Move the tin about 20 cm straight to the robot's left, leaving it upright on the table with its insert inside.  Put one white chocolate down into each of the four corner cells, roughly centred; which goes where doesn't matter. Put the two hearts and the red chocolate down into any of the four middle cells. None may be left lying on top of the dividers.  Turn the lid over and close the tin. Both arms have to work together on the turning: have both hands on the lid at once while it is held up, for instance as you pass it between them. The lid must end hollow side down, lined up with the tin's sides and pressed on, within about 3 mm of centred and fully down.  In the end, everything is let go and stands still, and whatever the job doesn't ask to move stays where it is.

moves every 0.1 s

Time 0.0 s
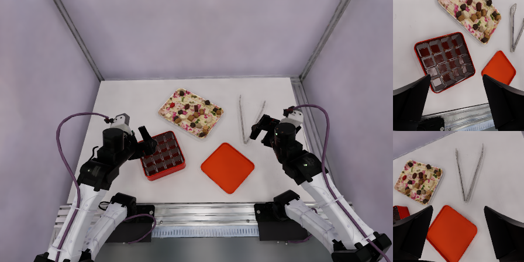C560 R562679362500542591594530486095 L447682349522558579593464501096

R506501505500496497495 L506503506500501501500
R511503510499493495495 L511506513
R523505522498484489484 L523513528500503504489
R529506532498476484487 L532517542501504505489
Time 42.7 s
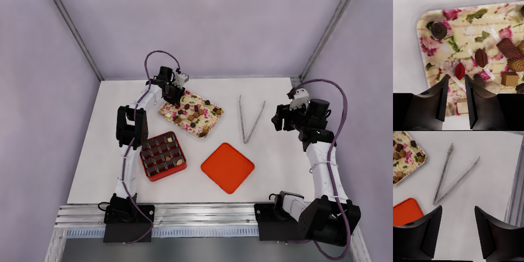C560 R581684379476551582596502527061 L470728433535582546578501438031

L503498500
L503498500
L502500499
L502501499
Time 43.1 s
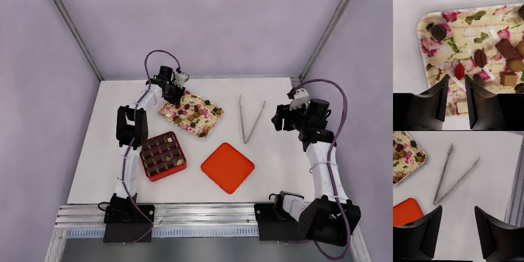C560 R581684379476551582596502527061 L471727433536581546578501437031

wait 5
L500506499499499499500
L501509499
L501512499498499499500
L501512499
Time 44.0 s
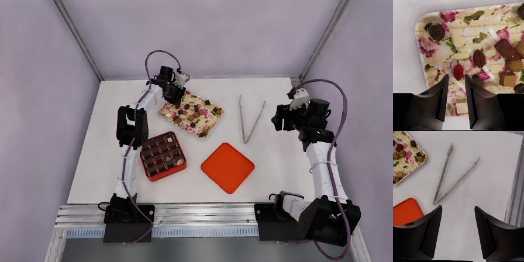C560 R581684379476551582596502527061 L471728433536582545578500437031

L501513500
L501512500498499499500
L502511500
L502512501
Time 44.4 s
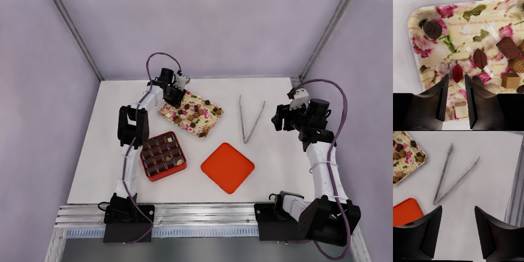C560 R581684379476551582596502527061 L471731432536583543577499437031

L502508502
L502505502
L502503502
L502503501
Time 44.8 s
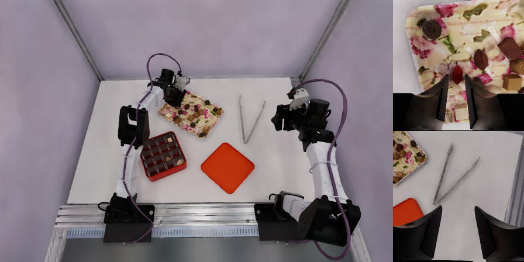C560 R581684379476551582596502527061 L472732432536583543577499437031

L502503501
L501503501
L501503500
L500504499
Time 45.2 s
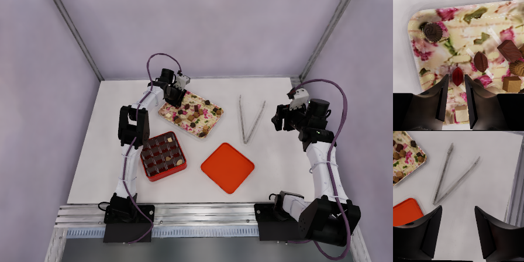C560 R581684379476551582596502527061 L472732433536582544578499437031

L500504498
L500503498
L499502498
hold
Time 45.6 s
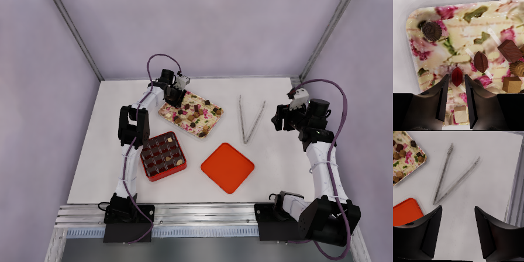C560 R581684379476551582596502527061 L472733433536582544578498438031

hold
hold
L500498501
L500498501
L500498501500500500481
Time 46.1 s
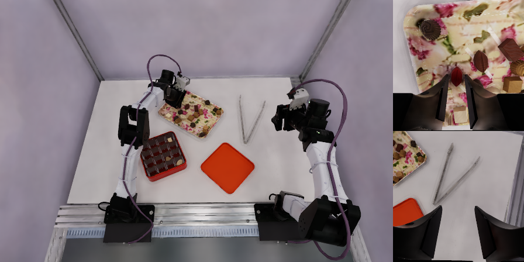C560 R581684379476551582596502527061 L472734433536583543578498438028

L500498501500500500481
L500498501500500500486
L500498501500500500492
L500498501500500500492
L500498501500500500492
L500489501
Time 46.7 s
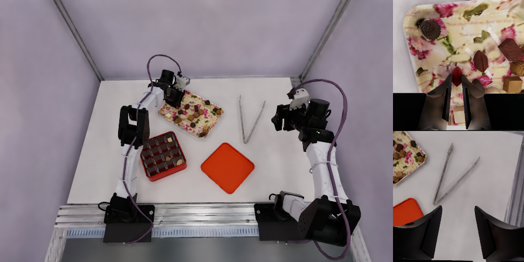C560 R581684379476551582596502527061 L472733432536583543578498438020

L500480501
L499460500
L499445498501499501490
L492440479501498501490
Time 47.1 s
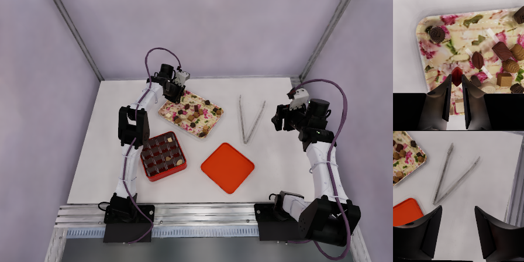C560 R581684379476551582596502527061 L472724434537582544578499438020

L486442459501496501490
L478459435502494501490
L475465428506493500490
L475473432511492499490
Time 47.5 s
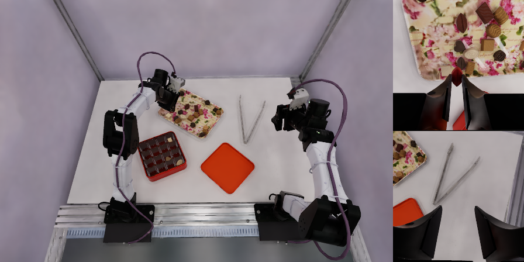C560 R581684379476551582596502527061 L466717411534585540580496440020

L476481441514491499490
L476487444514491499490
L476491443513491499490
L476491442513491498490
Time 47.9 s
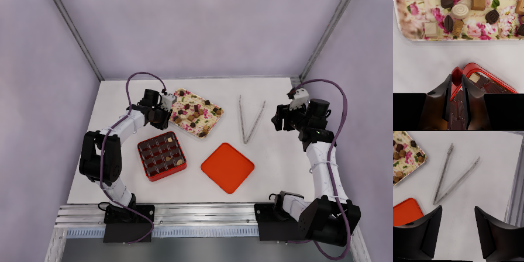C560 R581684379476551582596502527061 L459717388532583546584498445020

L475491441513490498490
L475493444512490499490
L476495447511491499490
L480498460509492500490
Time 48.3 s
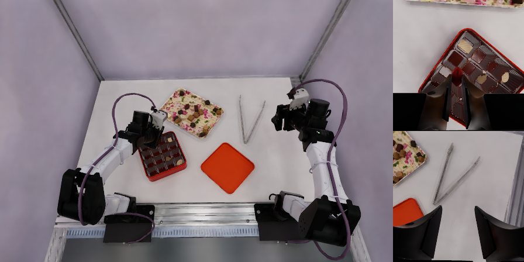C560 R581684379476551582596502527061 L453715368531577555587500451020

L483501469506493500490
L488502484504494501490
L491505491502496501490
L492507495500496502490
